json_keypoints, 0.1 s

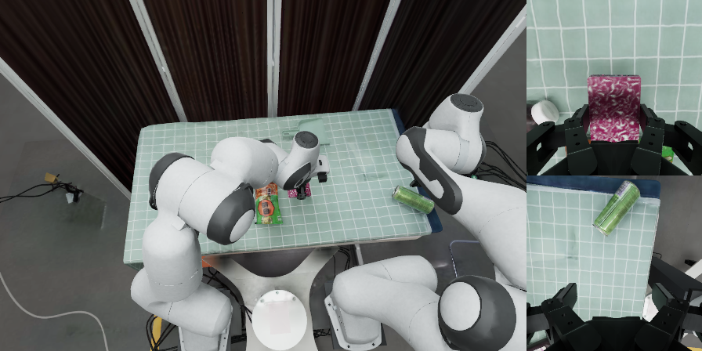R 338 -433 283, 0 0 -100, -100 -10 0, 85. L 395 -110 87, -1 -2 -100, -100 -1 1, 54. Camera -102 48 1158, 47 -2 -88, -7 -100 -1
{"right": {"points": [337.9, -433.1, 403.2, 390.0, -427.5, 283.2, 285.5, -437.7, 283.2]}, "left": {"points": [395.6, -107.3, 206.8, 357.7, -110.2, 87.2, 431.5, -109.2, 86.5]}}

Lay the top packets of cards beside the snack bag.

{"right": {"points": [337.7, -433.2, 403.3, 389.9, -427.4, 283.3, 285.4, -437.6, 283.3]}, "left": {"points": [401.8, -154.7, 198.6, 385.1, -154.6, 78.6, 419.0, -153.8, 78.7]}}
